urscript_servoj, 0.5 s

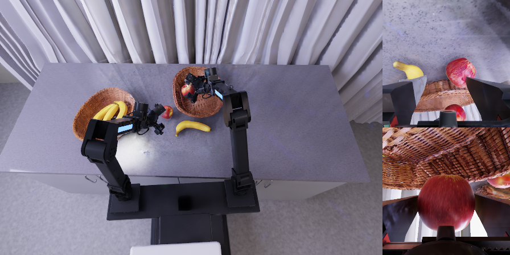R joints 10 132 95 -15 -37 -40, 528 -47 119, 38 69 -61, -89 46 -2, 73. L joints -15 99 45 0 15 35, 366 116 89, 48 -37 -80, 77 62 17, 65. Camera -199 -49 1052, 47 0 -88, -5 -100 -2
servoj([0.1816, 2.2990, 1.6591, -0.2561, -0.6388, -0.6982]) # right
rq_move(34) # right
servoj([-0.2580, 1.7360, 0.7787, 0.0011, 0.2544, 0.6167]) # left
rq_move(58) # left

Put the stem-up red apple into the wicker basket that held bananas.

servoj([0.1520, 2.5050, 1.6435, 0.2480, -0.6212, -0.4043]) # right
rq_move(158) # right
servoj([-0.3576, 1.8510, 0.8496, 0.0371, 0.2941, 0.7031]) # left
rq_move(55) # left
